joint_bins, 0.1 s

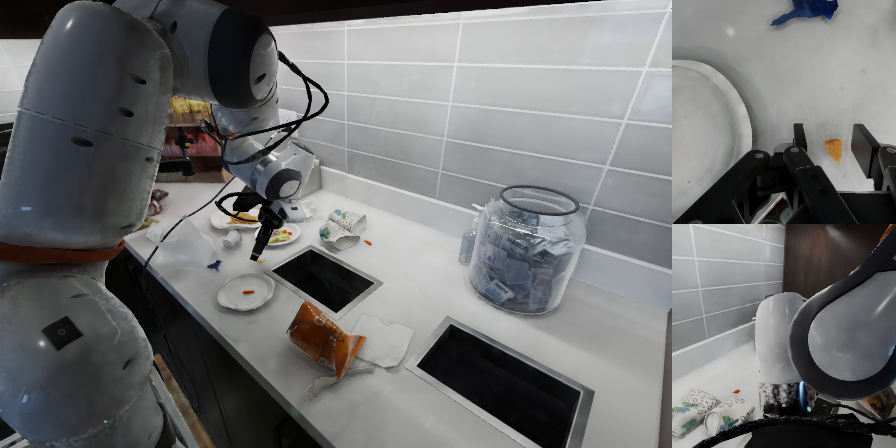R joints 10 30 24 -118 20 137 60, 421 375 38, -33 30 -89, 70 71 -2, 39. Camera 43 -365 569, 60 64 -48, 72 -69 -2

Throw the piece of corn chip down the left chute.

128 128 128 128 128 128 129 114
